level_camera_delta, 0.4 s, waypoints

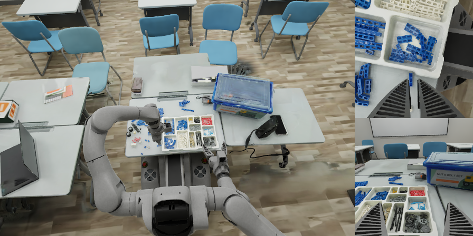R 188 1112 502, -7 37 93, 100 3 7, 119. L -156 1220 561, 0 100 -1, 25 -1 -97, 15. Camera 1271, -2 85 53, 100 3 0

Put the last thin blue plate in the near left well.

L492503502501501500501
